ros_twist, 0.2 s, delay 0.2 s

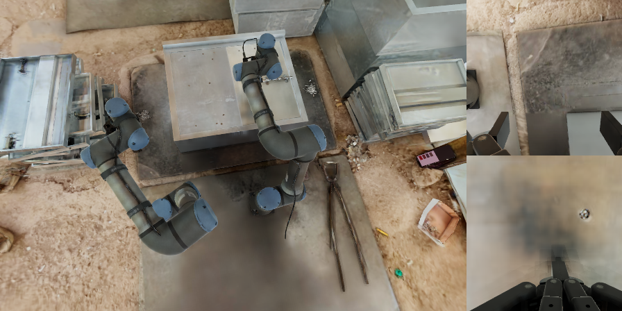R 680 -297 293, 6 1 -100, 100 7 6, 1. L 323 338 354, -5 7 -100, 100 -2 -5, 86. Camera -110 -13 1374, 30 -9 -95, -11 -99 5

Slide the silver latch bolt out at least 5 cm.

right_twist: {linear: {x: 0.005, y: -0.070, z: 0.001}, angular: {x: 0.00, y: 0.00, z: 0.00}}
right_gripper: {position: 0.000}
left_twist: {linear: {x: 0.000, y: 0.000, z: 0.000}, angular: {x: 0.00, y: 0.00, z: 0.00}}
left_gripper: {position: 0.086}
